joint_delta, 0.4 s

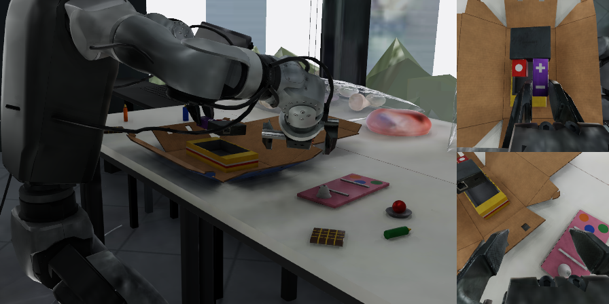R joints -25 -78 25 -1 56 22 41, 301 -199 70, 47 61 -64, 76 -65 -6, 82. L joints -60 50 -43 -17 -22 54 -61, 263 29 80, -1 -57 -82, -100 2 -1, 20. Camera -313 -909 326, 54 80 -27, 83 -56 0

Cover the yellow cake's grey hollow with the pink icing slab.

R527484475518562567388501 L500500500500500500500488
